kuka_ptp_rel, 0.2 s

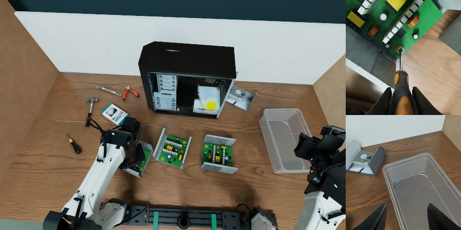R joints -41 55 52 -28 -23 -11, 274 -409 286, 85 -23 -47, -28 -96 -5, 39. L joints -9 73 56 -72 2 -32, 194 217 139, 1 -2 -100, 41 -91 2, 19. Camera 6 48 870, 50 3 -87, 6 -100 0

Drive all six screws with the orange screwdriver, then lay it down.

R: GRIP(39.3)
L: PTP_REL {A1 -0.33, A2 -0.17, A3 -0.12, A4 0.00, A5 -0.17, A6 21.08}
L: GRIP(0.0)
